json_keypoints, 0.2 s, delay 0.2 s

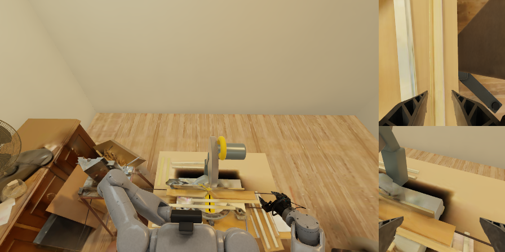R 249 -419 299, 76 25 -60, 33 -94 2, 78. L 116 76 37, -9 -25 -97, -100 1 9, 24. Camera -80 -26 1239, 66 4 -75, 3 -100 -2
{"right": {"points": [157.4, -449.6, 370.3, 232.5, -372.6, 297.8, 265.0, -465.5, 299.6]}, "left": {"points": [126.2, 105.5, 152.4, 93.7, 76.2, 38.5, 137.7, 75.9, 34.6]}}

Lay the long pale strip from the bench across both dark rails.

{"left": {"points": [123.3, 105.7, 148.6, 94.4, 76.3, 33.8, 138.0, 76.5, 31.1]}}
